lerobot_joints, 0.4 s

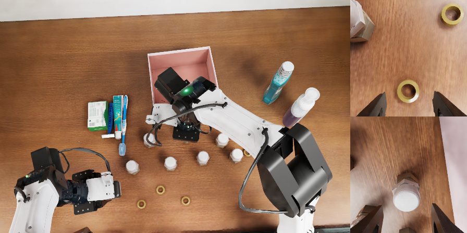R joints 38 114 86 -58 0 -42, 307 -6 74, 4 3 -100, 98 -17 4, 44. L joints 20 70 26 -49 28 105, 153 217 34, 11 -47 -87, -99 -12 -6, 43. Camera 18 17 894, 37 0 -93, -4 -100 -2
{"right_j1.pos": 37.8, "right_j2.pos": 113.7, "right_j3.pos": 85.7, "right_j4.pos": -57.7, "right_j5.pos": 0.2, "right_j6.pos": -41.6, "right_grip.pos": 46, "left_j1.pos": 20.2, "left_j2.pos": 70.4, "left_j3.pos": 25.7, "left_j4.pos": -49.1, "left_j5.pos": 28.2, "left_j6.pos": 105.1, "left_grip.pos": 45}

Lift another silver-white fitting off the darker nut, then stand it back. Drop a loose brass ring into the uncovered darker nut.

{"right_j1.pos": 37.6, "right_j2.pos": 115.8, "right_j3.pos": 86.2, "right_j4.pos": -58.4, "right_j5.pos": 0.4, "right_j6.pos": -41.8, "right_grip.pos": 46, "left_j1.pos": 18.3, "left_j2.pos": 74.0, "left_j3.pos": 25.5, "left_j4.pos": -45.8, "left_j5.pos": 28.0, "left_j6.pos": 104.9, "left_grip.pos": 46}
